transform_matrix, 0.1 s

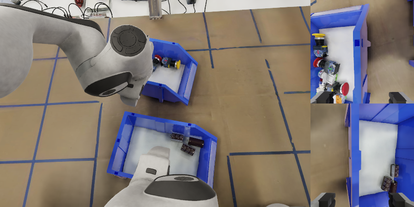R 134 -8 179, 26 -18 -95, 93 -22 30, 63. L 460 46 180, 27 3 -96, -91 32 -25, 63. Camera 112 -24 752, 41 4 -91, -3 -100 -5
right matrix: 0.265 0.928 0.263 0.134 0.958 -0.222 -0.182 -0.008 -0.111 0.300 -0.948 0.179; gripper: 0.063
left matrix: -0.305 -0.913 0.269 0.460 -0.945 0.325 0.030 0.046 -0.115 -0.245 -0.963 0.180; gripper: 0.063

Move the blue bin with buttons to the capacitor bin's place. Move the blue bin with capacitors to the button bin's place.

right matrix: 0.268 0.940 0.212 0.134 0.956 -0.232 -0.177 -0.009 -0.117 0.250 -0.961 0.143; gripper: 0.046
left matrix: -0.295 -0.919 0.261 0.473 -0.951 0.310 0.015 0.038 -0.095 -0.244 -0.965 0.141; gripper: 0.047
